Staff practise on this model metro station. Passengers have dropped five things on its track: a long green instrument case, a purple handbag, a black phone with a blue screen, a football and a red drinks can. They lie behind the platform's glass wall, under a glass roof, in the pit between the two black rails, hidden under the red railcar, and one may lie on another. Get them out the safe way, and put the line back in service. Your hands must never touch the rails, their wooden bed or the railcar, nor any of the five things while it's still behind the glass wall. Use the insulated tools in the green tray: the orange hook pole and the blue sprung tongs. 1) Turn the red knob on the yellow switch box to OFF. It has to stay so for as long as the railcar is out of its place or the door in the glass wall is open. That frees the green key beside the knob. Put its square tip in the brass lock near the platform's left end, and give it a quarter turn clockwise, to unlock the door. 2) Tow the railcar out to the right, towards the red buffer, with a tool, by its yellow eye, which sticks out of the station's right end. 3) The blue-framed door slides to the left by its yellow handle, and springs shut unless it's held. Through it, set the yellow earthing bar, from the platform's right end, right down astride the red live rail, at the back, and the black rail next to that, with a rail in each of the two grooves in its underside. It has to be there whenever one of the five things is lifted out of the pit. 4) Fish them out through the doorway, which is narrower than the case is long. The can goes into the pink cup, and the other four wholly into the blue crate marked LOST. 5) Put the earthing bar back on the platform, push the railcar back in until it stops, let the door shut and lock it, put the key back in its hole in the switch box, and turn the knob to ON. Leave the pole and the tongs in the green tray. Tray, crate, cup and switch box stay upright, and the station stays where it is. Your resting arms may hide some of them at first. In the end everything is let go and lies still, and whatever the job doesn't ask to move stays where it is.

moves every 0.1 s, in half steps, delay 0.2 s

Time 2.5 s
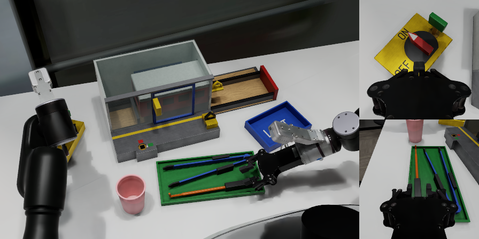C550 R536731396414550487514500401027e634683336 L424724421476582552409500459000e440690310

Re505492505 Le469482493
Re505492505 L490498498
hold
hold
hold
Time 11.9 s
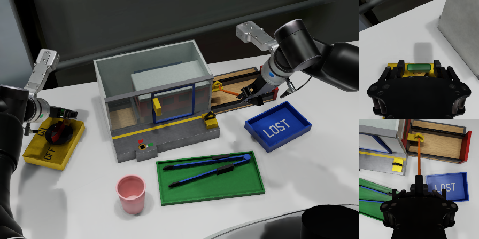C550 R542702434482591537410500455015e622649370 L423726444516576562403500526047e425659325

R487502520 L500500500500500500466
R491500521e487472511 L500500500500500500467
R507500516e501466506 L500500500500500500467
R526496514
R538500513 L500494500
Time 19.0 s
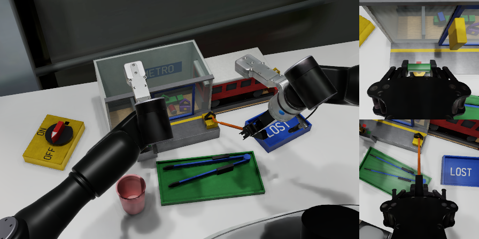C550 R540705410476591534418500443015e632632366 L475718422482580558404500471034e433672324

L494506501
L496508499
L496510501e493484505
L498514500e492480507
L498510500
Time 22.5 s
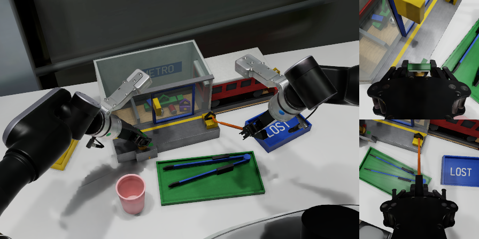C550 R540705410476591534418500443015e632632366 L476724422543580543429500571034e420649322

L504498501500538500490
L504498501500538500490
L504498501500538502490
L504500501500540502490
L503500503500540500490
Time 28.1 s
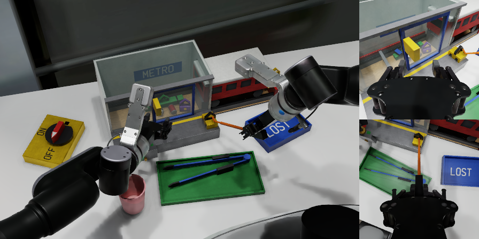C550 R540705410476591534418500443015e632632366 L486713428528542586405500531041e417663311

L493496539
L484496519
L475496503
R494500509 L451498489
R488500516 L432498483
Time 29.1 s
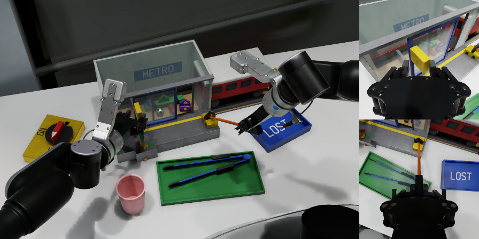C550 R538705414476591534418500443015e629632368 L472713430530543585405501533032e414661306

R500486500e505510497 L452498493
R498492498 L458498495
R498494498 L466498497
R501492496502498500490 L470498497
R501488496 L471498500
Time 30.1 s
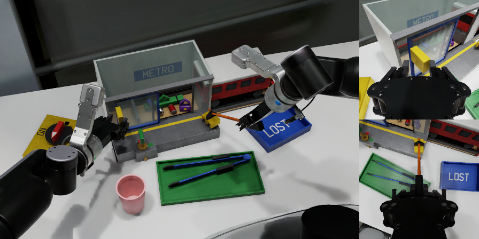C550 R538701413476591535418500443015e630633367 L461713427530542586405501532032e411659300

L485498503
L485498503
L485498503
L485498503
L487498503
L489498504
L491498502
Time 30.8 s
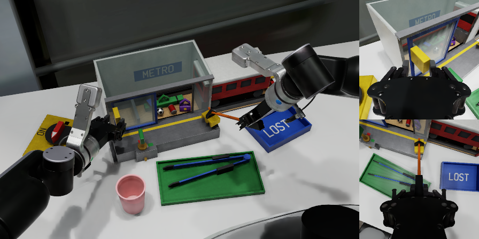C550 R538700413475590535418500443015e630633367 L460713426529543586405501532032e411659299

L491498502
L491498504
L493498503
L493498503
L495498503
L495498503
L495498503
L495498503
L495498503
L495498503
L495498503
L495498503
L495498503
R471502493504504501490 L489498502
R441504487505508503490 L485498501
R443508479503504503490 L485498501
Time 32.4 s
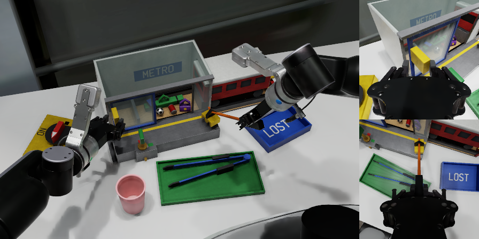C550 R537699414475590536417500444015e629633368 L459713427529543586405500532032e411659299

R447512488503506503490 L491498502
R435512496505508503490 L493498503
R451510497502506502490 L495498503
R463510520504508501490 L495498503
R461512547508512502490 L496498501
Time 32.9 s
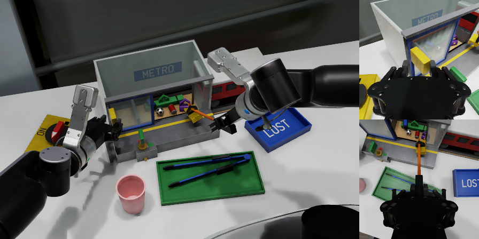C550 R522700411475587542414500449015e618634374 L458713426529543586405500532032e411659299

R462512543505510503490 L498498502
R471514547503510503490 L498498502
R472514559506512501490 L496498501
R471514565506512501490 L496498501
R481512539502506500490e472524504 L498498502
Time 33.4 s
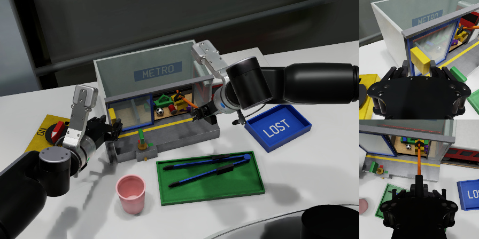C550 R513702422477584549409500458015e607636378 L457713426529543586405500531032e411659299

R483514539500508500490e469526503 L498498502
R473520549498510502490 L496498501
R472518553500510500490 L496498501
R487512532500508500490 L498498502
R482510518496506499490 L498498502
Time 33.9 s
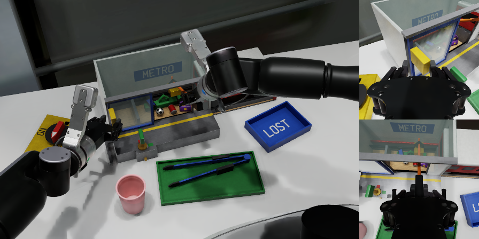C550 R506704435480583553406500465015e596640379 L457713426529543586405500531032e411659299

R472512514493504496490 L496498501
R470508514493504496490e451518497 L496498501
R483504513496504499490e470520497 L498498502
R492512507494502501490 L498498502
R499516504493500496490 L496498501
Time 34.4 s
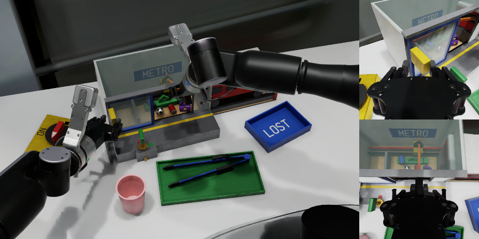C550 R501706440484585550405500470015e586642380 L457713426529543586405500531032e411659299

R499516504493500496490 L496498501
R499516506492500498490 L498498502
R500518502e493522496 L498498502
R500518498e497526495 L496498501
R499522494 L496498501
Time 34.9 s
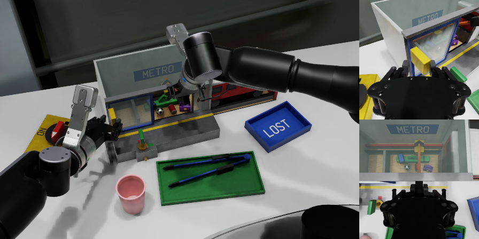C550 R500709442486588546405500470015e583644379 L457713426529543586405500531032e411659299

R499514496 L498498502
R498508498 L498498502
R500506498 L496498501
R500506498 L496498501
R500504498 L498498502
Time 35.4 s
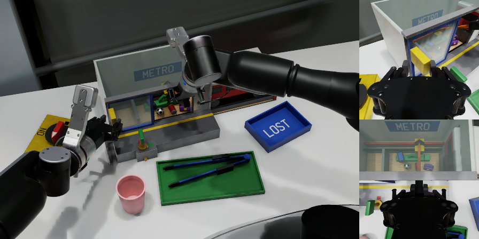C550 R500711441486588545404500470015e583647379 L457713426529543586405500531032e411659299

R500504498 L498498502
L496498501
L496498501
L498498502
L498498502
L496498501
L496498501
L498498502
L498498502
R504502493 L496498501
R508502483 L496498501
R509502477 L498498502
R508500475 L498498502
R508496473 L496498501
R508494473 L496498501
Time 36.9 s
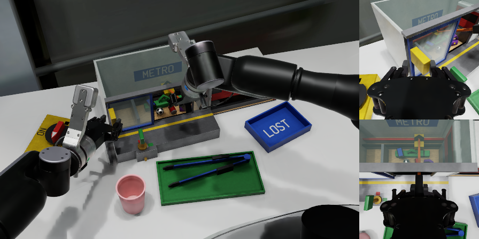C550 R502712438486588545405500470015e586648379 L457713426529543586405500531032e411659299

R517490459502498500490 L498498502
R526488448504496501490 L498498502
R526490448503494503490 L496498501
R513494468 L496498501
R515498477498500500490 L498498502
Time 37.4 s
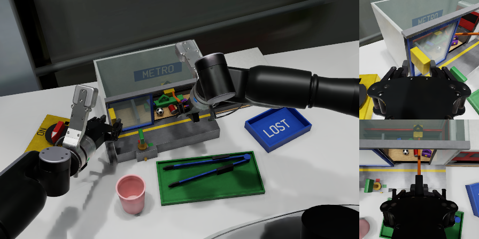C550 R506710428485587547405500468015e593648379 L457713426529543586405500531032e411659299

R519500478 L498498502
R519502480496502499490 L496498501
R514502485 L496498501
R509502498496504499490e502484502 L498498502
R507506506494506499490e495482505 L498498502
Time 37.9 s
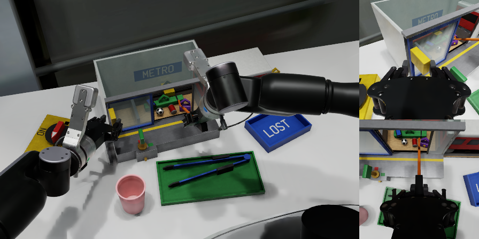C550 R510710422485588545405500468015e599649378 L457713426529543586405500531032e411659299

R509504516497506497490 L496498501
R507506514496506499490 L496498501
R508506512494504499490 L498498502
R504504509 L498498502
R501500506 L496498501
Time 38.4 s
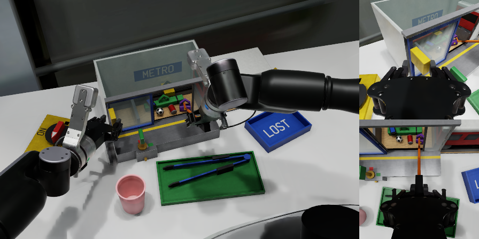C550 R512712423488590541404500472015e599647378 L457713426529543586405500531032e411659299

R499498504 L496498501
R500496502 L498498502
L498498502
R500496502 L496498501
L496498501
L498498502
L498498502
L496498501
L496498501
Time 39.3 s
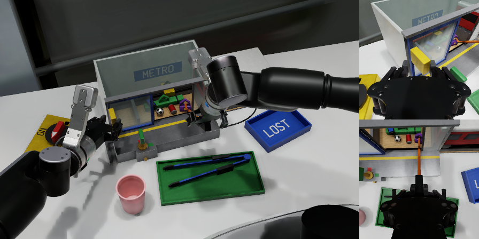C550 R513712424488591540404500472015e598647378 L457713426529543586405500531032e411659299

L498498502
L498498502
L496498501
R498500510 L496498501
R496500520 L498498502
R492500525 L498498502
R493500523 L496498501
R495500515 L496498501
R498496502506502501490 L498498502
R501492494512502503490 L498498502
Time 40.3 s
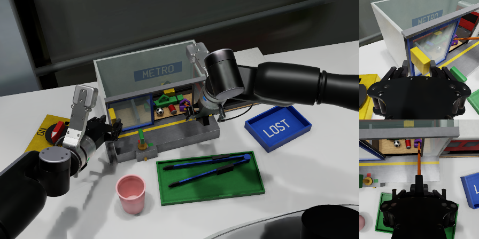C550 R512712428488591540404500473015e596646379 L457713426529543586405500531032e411659299

R503492486514498503490 L496498501
R504494482514498503490 L496498501
R501498486506500501490 L498498502
R502502492 L498498502
R500502498 L496498501
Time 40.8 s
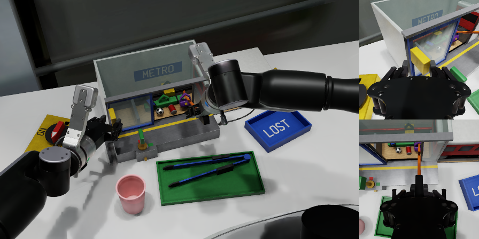C550 R512710427486586549404500473015e599647378 L457713426529543586405500531032e411659299

R500502498 L496498501
L498498502
L498498502
L496498501
L496498501
L498498502
L498498502
L496498501
L496498501
L498498502
R489482487504496501490 L498498502
R479464475506492501490 L498498502
R490462455505488503490 L496498501
R505472440503486503490 L496498501
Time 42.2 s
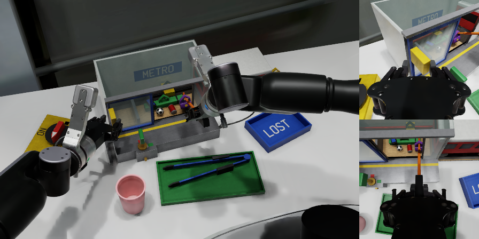C550 R511708424486586550404501472015e600646378 L457713426529543586405500531032e411659299

R510486453502488500490 L498498502
R525490461500490500490e538476494 L498498502
R544492459500490500490e556470488 L496498501
R535494471500492500490 L496498501
R542494485498494500490 L498498502
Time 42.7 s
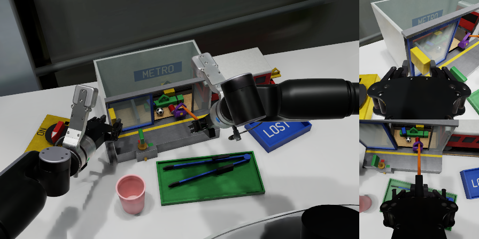C550 R515704412480585549407500463015e608643377 L457713426529543586405500531032e411659299

R561492493498494500490 L498498502
R570492497498494498490 L496498501
R567492501497494497490e565474467 L496498501
R569492505e564474463 L498498502
R572492510498496500490 L498498502
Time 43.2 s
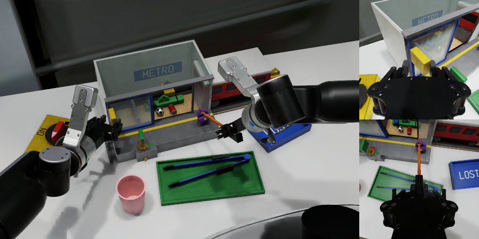C550 R529703409478586546410500457015e623640371 L457713426529543586405500531032e411659299

R546494506 L496498501
R547494508498498498490 L496498501
R558496507 L498498502
R571496512498498500490 L498498502
R544498506 L496498501
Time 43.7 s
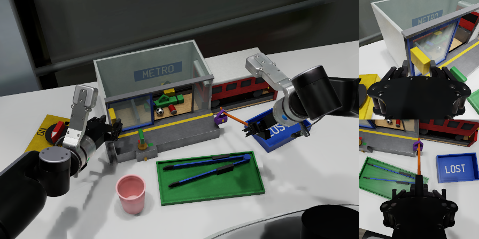C550 R544702410478587543411500454015e636636363 L457713426529543586405500531032e411659299

R545498508498498498490 L496498501
R560498507497494497490 L498498502
R573498512 L498498502
R546496512 L496498501
R543504512496498499490 L496498501
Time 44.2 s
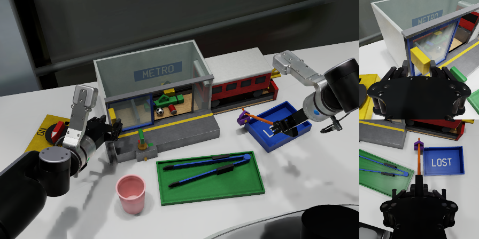C550 R559702411478589540413500451015e646635353 L457713426529543586405500531032e411659299

R548510513494494499490 L498498502
R544508514 L498498502
R512516511498500498490 L496498501
R492524510497498497490 L496498501
R490520506 L498498502
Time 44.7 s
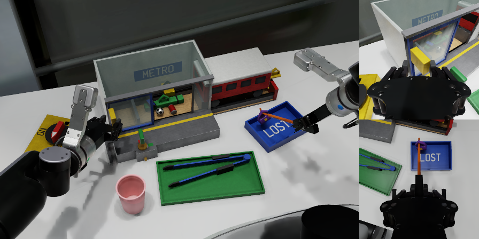C550 R570704414478590537414500449015e650634346 L457713426529543586405500531032e411659299

R499518504 L498498502
R502520502 L496498501
R500514500 L496498501
R498512500 L498498502
R500512502 L498498502
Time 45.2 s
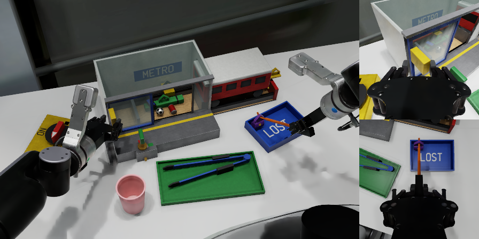C550 R569709415479591536414500449015e649635348 L457713426529543586405500531032e411659299

R500512500 L496498501
R500512500 L496498501
R500514498 L498498502
R500516498 L498498502
R500510498 L496498501
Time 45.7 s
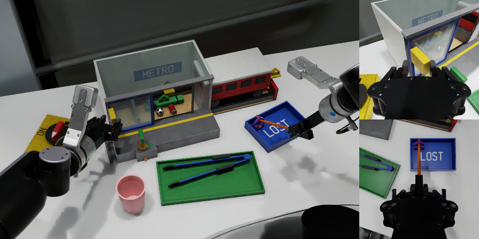C550 R569711415479591536414500449015e648636349 L457713426529543586405500531032e411659299

R500504500 L496498501
L498498502
L498498502
L496498501
L496498501
L498498502
L498498502
L498498502
L496498501
L496498501
L498498502
L498498502
R506500493 L496498501
R511500488 L496498501
R513500480 L498498502
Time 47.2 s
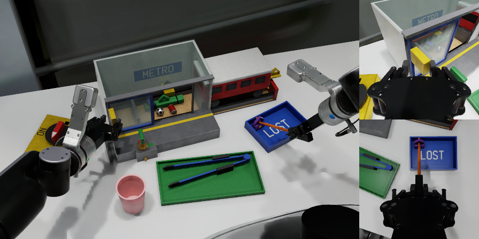C550 R569713415479591536414500449015e649636348 L457713426529543586405500531032e411659299

R513500476 L498498502
R513498476 L496498501
R513494476 L496498501
R502490474505488503490 L498498502
R492488472511476507490 L498498502
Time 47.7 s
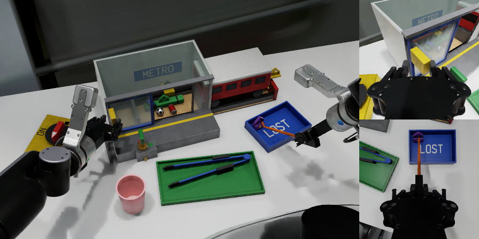C550 R573713410479591536414500449015e652636343 L457713426529543586405500531032e411659299

R487500466510470508490 L498498502
R481510465512466511490 L496498501
R477520466510466512490 L496498501
R477526466508468512490 L498498502
R476528472508468512490 L498498502
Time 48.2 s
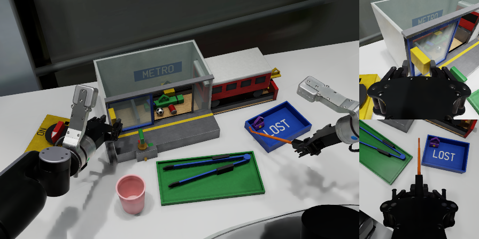C550 R569712404462585538430501429015e656634335 L457713426529543586405500531032e411659299

R473528474507468514490 L496498501
R471530481507468514490 L498498502
R471532485507468514490 L498498502
R466532488505468515490 L496498501
R465534490503468515490 L496498501
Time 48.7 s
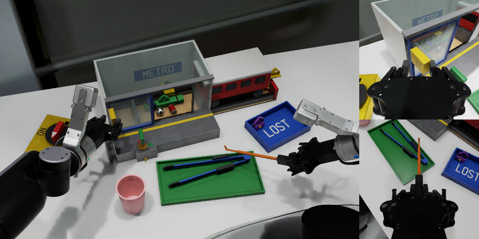C550 R561718398441575530456501410015e656635333 L457713426529543586405500531032e411659299

R461534493503468515490 L498498502
R458534497503468515490 L498498502
R453536500503468515490 L496498501
R451536501502468517490 L496498501
R449536501501470515490e456548552 L498498502
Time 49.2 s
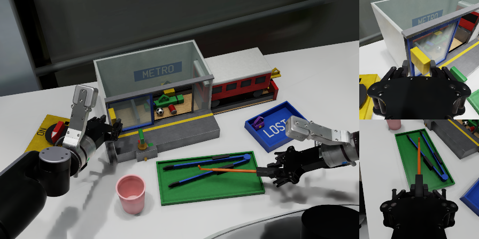C550 R549726396424564511486500401015e651640344 L457713426529543586405500531032e411659299

R456534505499476512490e456548543 L498498502
R461524508500482510490 L496498501
R470522508498486508490 L496498501
R474514506499488506490 L498498502
R480512506499492504490 L498498502
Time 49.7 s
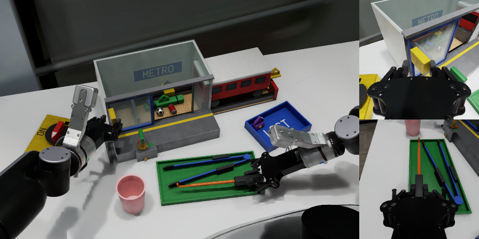C550 R537734395416554492510500400015e641650356 L457713426529543586405500531032e411659299

R483508504501494504490 L496498501
R485508503499494504490 L496498501
R489504502 L498498502
R495506505 L498498502
R499510504 L496498501
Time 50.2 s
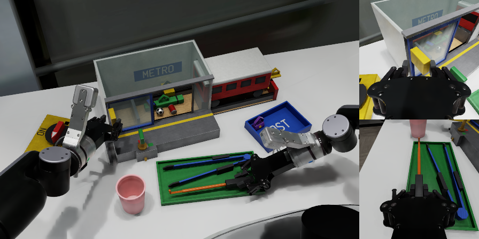C550 R533737396416551485518500402015e635654360 L457713426529543586405500531032e411659299

R500512502 L496498501
R500510500 L498498502
R500504500 L498498502
L498498502
L496498501
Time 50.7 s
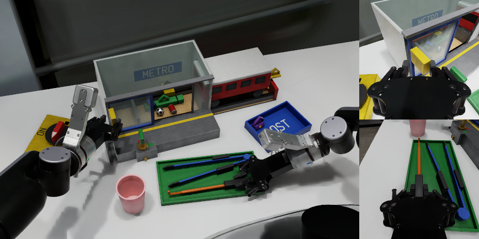C550 R532739396415551485518500402015e633656361 L457713426529543586405500531032e411659299

L496498501
L498498502
L498498502
L496498501
L496498501
L498498502
L498498502
L496498501
L498498502
L498498502
R500502500500500500514 L496498501
R500502500500500500510 L496498501
R500500500500500500507 L498498502
L498498502
L496498501
L498498502
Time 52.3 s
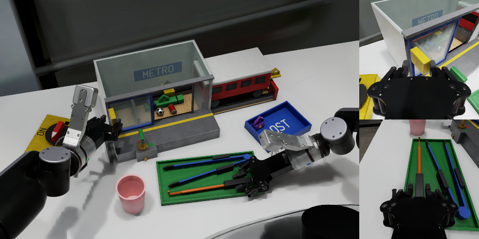C550 R533739396415551485517500402024e633656361 L457713426529543586405500531032e411659299

R506478501 L498498502
R514458503 L496498501
R504456528502496498500 L498498502
R490468545503492497500 L498498502
R486476544503494497500 L496498501
R491490539501496494500 L496498501
R493500533501496496500 L498498502
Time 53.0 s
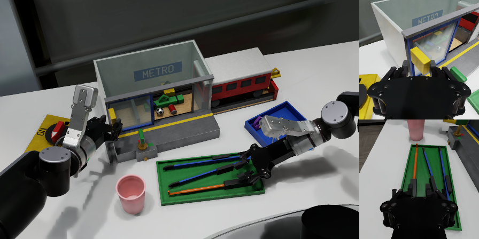C550 R533732401417553482521500402024e633653362 L457713426529543586405500531032e411659299

R491500531503498497500 L498498502
R494500525501498496500 L496498501
R496500520 L498498502
R496500520500498498500 L498498502
R497500516 L498498502
